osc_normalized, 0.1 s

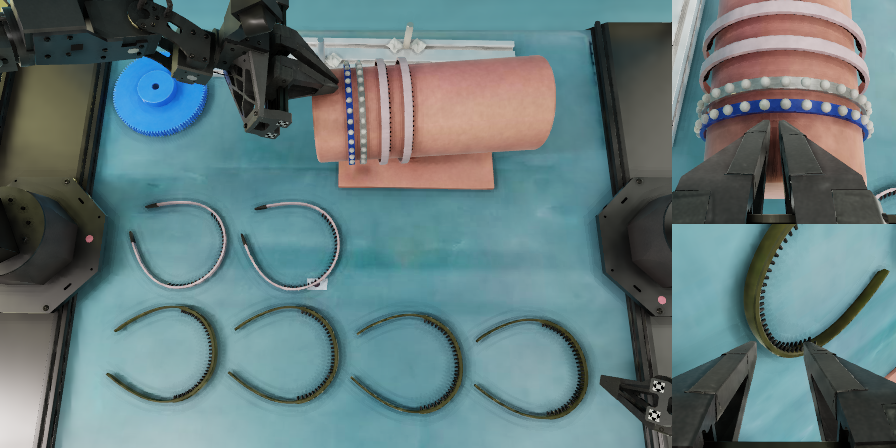R -193 -342 61, 23 58 -78, 15 77 62, 27. L 152 24 211, 5 -84 -53, -100 -5 -1, 0. Camera -149 2 690, 26 3 -96, 1 -100 -2

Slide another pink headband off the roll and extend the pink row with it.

[0.069, 0.058, 0.009, -0.032, -0.008, 0.008, 0.13, -0.003, 0.000, 0.000, 0.000, 0.000, -0.011, 1.00]
